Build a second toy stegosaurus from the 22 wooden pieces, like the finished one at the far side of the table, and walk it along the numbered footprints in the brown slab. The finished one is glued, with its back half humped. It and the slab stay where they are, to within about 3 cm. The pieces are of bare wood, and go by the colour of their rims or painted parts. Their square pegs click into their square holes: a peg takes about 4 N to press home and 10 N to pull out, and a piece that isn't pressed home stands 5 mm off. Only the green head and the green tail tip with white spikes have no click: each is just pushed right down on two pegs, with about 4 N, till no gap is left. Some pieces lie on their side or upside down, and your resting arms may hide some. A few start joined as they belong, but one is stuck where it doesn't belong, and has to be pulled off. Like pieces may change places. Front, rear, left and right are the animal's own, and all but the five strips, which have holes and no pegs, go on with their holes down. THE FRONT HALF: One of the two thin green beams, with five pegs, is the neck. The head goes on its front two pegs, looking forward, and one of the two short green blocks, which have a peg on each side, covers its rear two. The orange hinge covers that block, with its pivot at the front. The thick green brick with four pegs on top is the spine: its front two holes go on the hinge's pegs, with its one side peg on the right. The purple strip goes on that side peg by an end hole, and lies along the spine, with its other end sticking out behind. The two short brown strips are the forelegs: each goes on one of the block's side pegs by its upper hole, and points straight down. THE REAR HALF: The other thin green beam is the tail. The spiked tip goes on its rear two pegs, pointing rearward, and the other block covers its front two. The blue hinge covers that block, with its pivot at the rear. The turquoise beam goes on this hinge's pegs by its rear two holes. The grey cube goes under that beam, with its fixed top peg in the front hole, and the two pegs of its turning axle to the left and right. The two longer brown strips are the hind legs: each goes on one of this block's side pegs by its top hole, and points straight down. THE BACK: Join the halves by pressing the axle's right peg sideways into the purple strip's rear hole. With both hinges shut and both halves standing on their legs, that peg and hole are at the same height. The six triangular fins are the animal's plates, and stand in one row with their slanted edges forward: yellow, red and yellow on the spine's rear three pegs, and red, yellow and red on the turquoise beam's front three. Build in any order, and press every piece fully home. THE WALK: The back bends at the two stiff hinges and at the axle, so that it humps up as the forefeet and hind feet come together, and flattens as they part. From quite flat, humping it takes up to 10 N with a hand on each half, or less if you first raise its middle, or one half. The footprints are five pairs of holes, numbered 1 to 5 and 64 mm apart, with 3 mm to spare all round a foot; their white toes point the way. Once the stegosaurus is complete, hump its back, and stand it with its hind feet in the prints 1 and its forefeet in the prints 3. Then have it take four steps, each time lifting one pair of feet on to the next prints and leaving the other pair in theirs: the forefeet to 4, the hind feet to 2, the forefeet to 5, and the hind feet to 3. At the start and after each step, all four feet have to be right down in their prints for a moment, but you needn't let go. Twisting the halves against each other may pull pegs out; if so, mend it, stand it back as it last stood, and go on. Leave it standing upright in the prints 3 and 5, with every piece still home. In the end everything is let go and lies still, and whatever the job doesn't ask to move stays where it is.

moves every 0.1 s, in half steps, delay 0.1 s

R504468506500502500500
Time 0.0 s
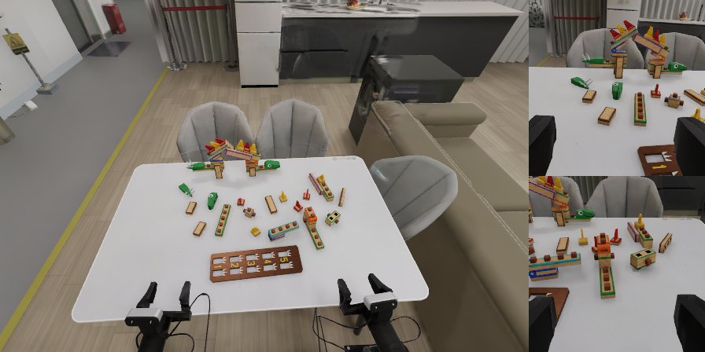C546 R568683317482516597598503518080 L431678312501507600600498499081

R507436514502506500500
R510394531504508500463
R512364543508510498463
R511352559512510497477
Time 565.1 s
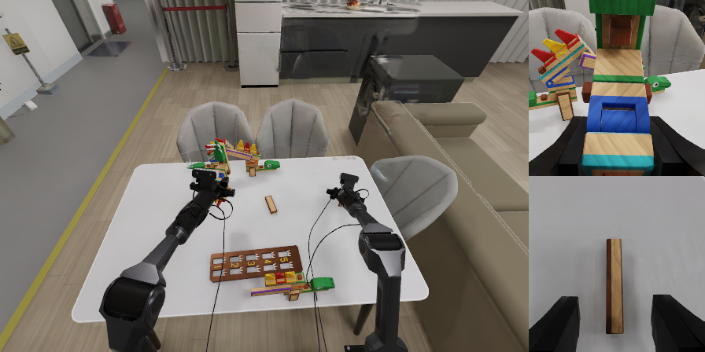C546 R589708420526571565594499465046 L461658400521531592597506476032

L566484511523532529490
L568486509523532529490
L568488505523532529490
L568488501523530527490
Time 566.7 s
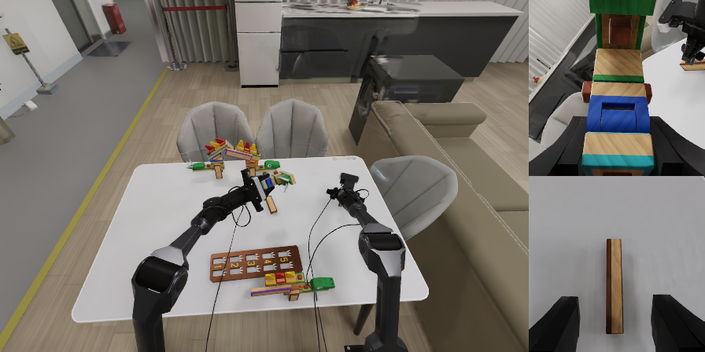C546 R589708420526571565594499465046 L506658394577515562531577443032

L549510474519524515490
L549510474519524513490
L545512474519522513490
L541512476517522511490
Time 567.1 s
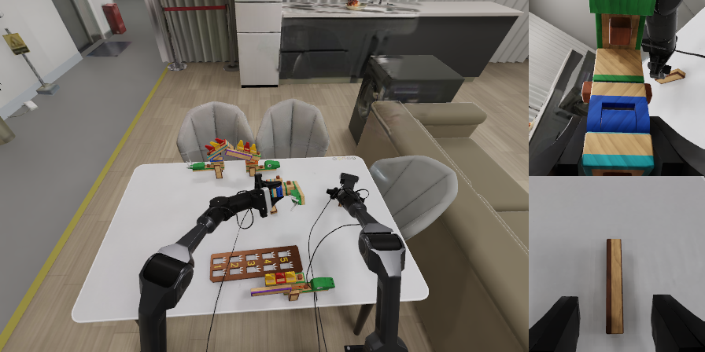C546 R589708420526571565594499465046 L516661387587518547509587451032

L525504489510510504490
L520504493508506500490
L516502499508504498490
L514500503506500498490
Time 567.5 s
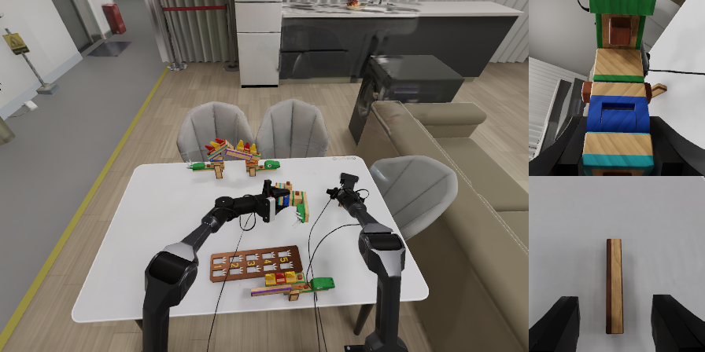C546 R589708420526571565594499465046 L521665381591520535495591459032

L512498505502498498490
L510496508500496496490
L507496510500494494490
L503494514498492492490
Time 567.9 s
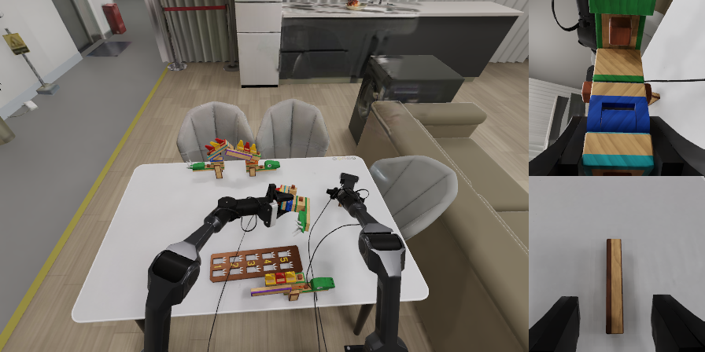C546 R589708420526571565594499465046 L523667378593522529489593465032

L503494516496490492490
L501496518496488492490
L503498518496488492490
L503498518494488492490
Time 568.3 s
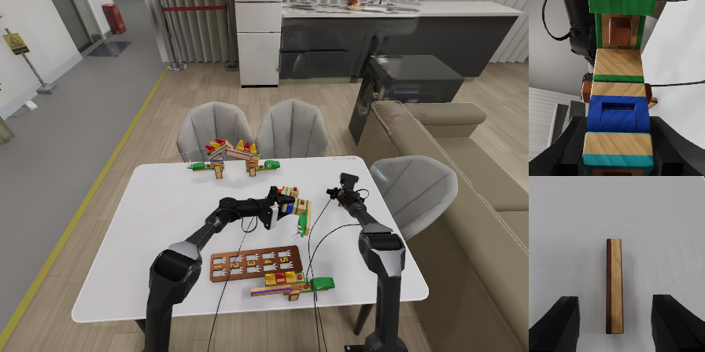C546 R589708420526571565594499465046 L524669377594523526486594468032

L501496520492486492490
L499492522491486490490
L497488524493484490490
L497486524493484490490
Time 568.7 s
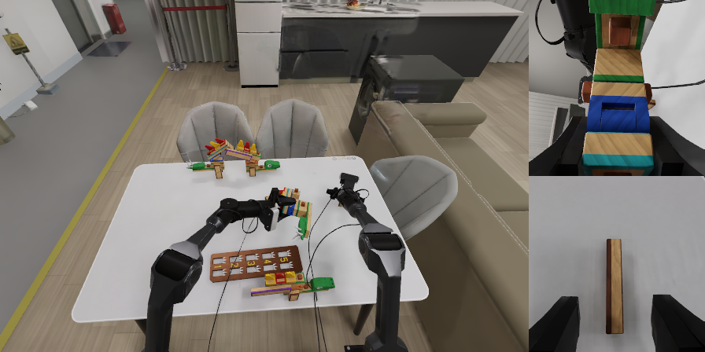C546 R589708420526571565594499465046 L525670376594523525485594468032

L495486524493484490490
L495486524491482490490
L495486524490484492490
L495490520492486492490
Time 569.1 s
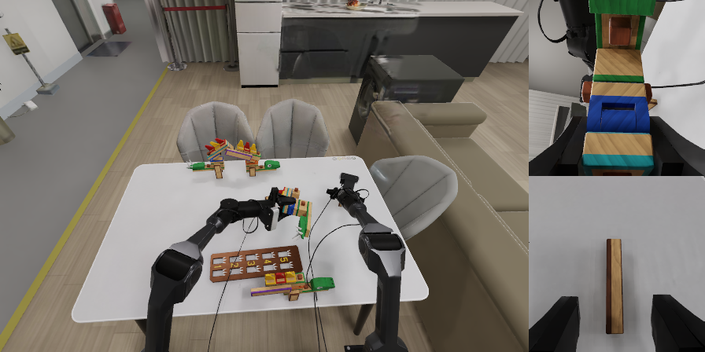C546 R589708420526571565594499465046 L525670378594522528488594467032

L497490512494492494490
L500492504498496496490
L500494500
L500496498
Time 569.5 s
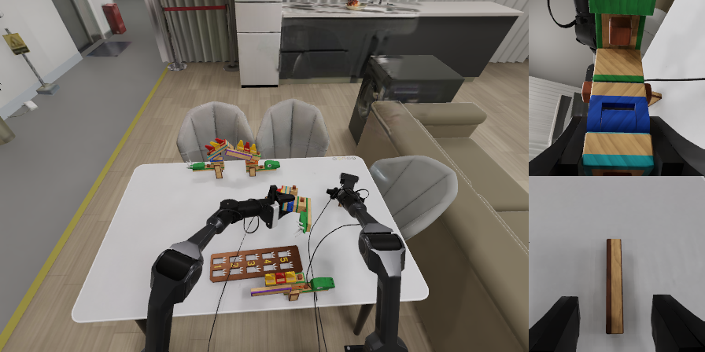C546 R589708420526571565594499465046 L524669380593520531492593464032

L500496498
hold
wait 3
R498520496
R496542492502498500500
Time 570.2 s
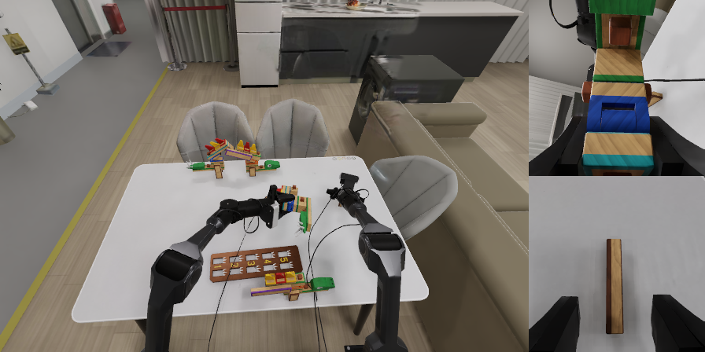C546 R589708420526571566594499465046 L524669380593520531492593464032

R500548498
R500546506
R503546514
R505548514
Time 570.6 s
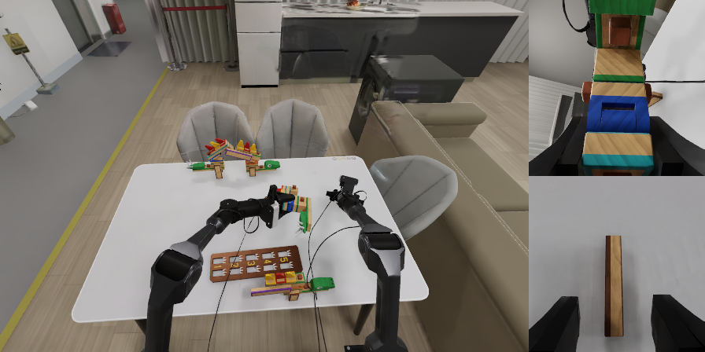C546 R589713420525570567594499465046 L524669380593520531492593464032

R505540512
R503534512
R503530512
R501528510
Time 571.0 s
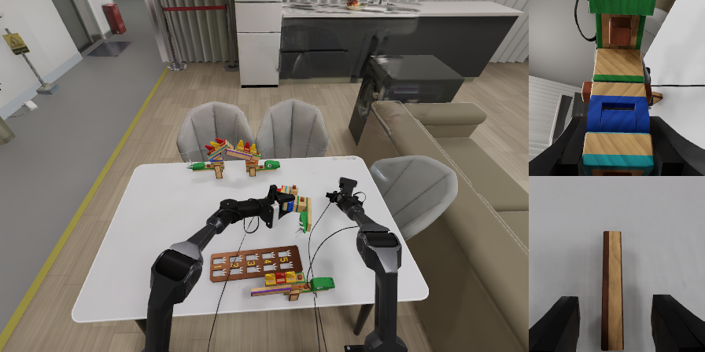C546 R590717422526570567594499465046 L524669380593520531492593464032

R502528508
R502528508
R501528510
R502526508
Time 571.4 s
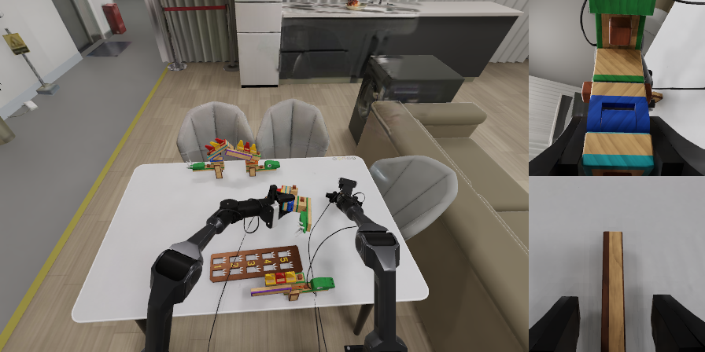C546 R591719424526570567594499465046 L524669380593520531492593464032

R500520504
R500516502
R498512500
R498512500
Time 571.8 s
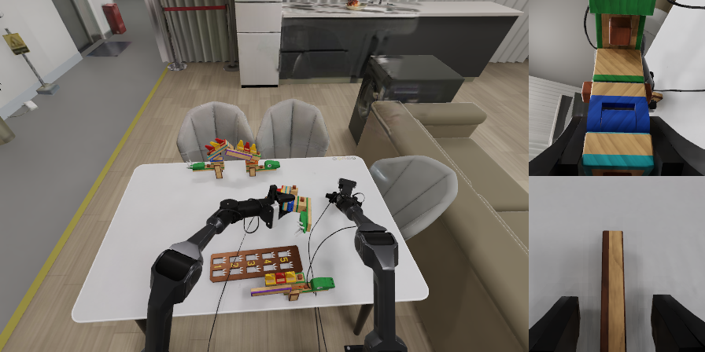C546 R591721424525570567594499465046 L524669380593520531492593464032

R498514500
R498512500
R500508500
hold
hold
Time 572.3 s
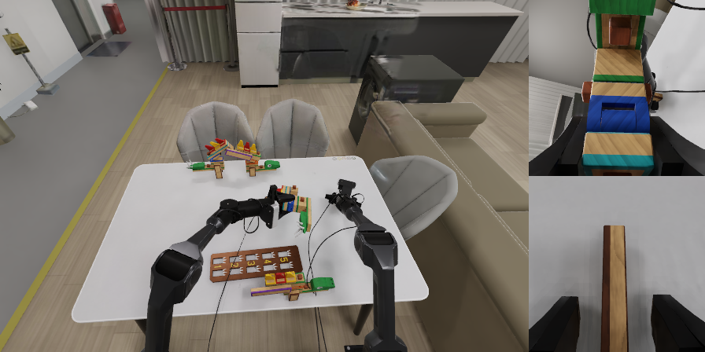C546 R591722424525570566594499465046 L524669380593520531492593464032

hold
R500500500500500500460
R500500500500500500460
R500500500500500500469
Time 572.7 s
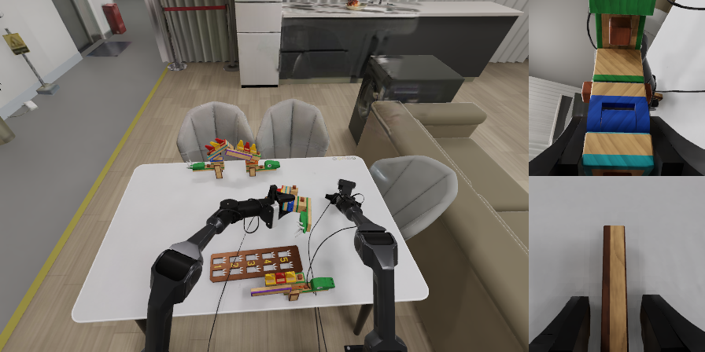C546 R591722424525570566594499465015 L524669380593520531492593464032

R500500500500500500486
R500500500500500500486
R500500500500500500486
R500490500 L519502485500504500490
R500480500 L536504470500510500490
R506456494 L552510457500512500490
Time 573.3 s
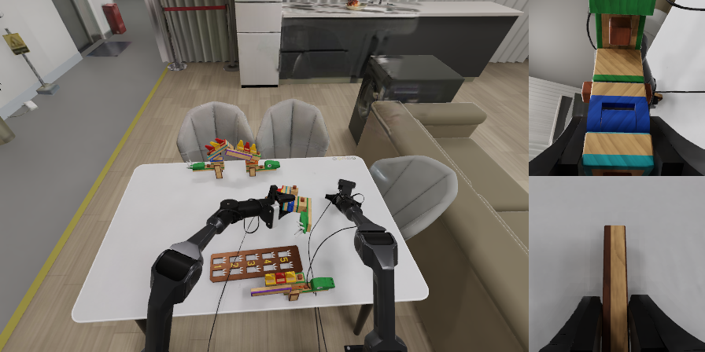C546 R591722424525570566594499466015 L526669378593520530491593465032

R513436489500500498490 L559516451498514500490
R523416477498498496490 L550520456498512500490
R530410467496494494490 L538522466496510500490
R528428465496494494490 L527522477496506500490
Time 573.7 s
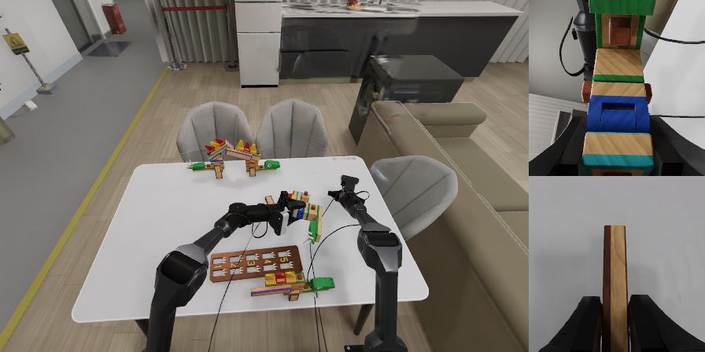C546 R593711423525570567595497468015 L534669371595520522488594468032

R530438459494492494490 L519524483494504500490
R530440453494490492490 L517526485494502500490
R533438448495488490490 L515528485494502500490
R537436446499486490490 L510524491
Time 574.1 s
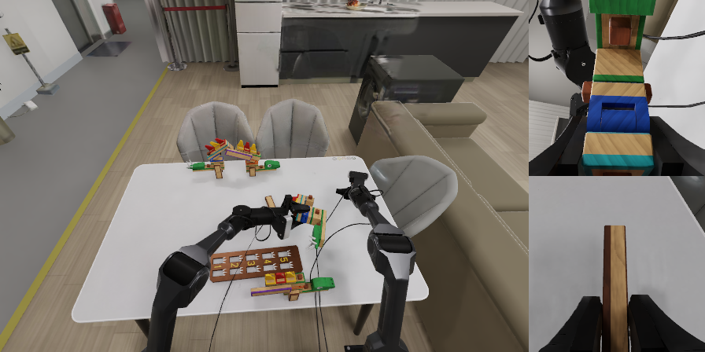C546 R599701416525571566596491473015 L537670368596520520488594468032

R537440444499486488490 L508522496
R537444444501484486490 L504518498
R537448444503484484490 L504518500
R539452446503482482490 L504516498
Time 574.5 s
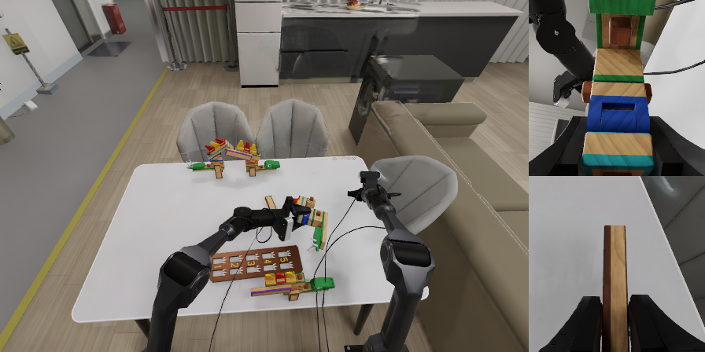C546 R607691406525570566597483481015 L537671367596520520487594468032

R541456446505484480490 L504516498
R543462444505484476490 L504514498
R543468442505484474490 L502510500
R541474448505486476490 L500504500
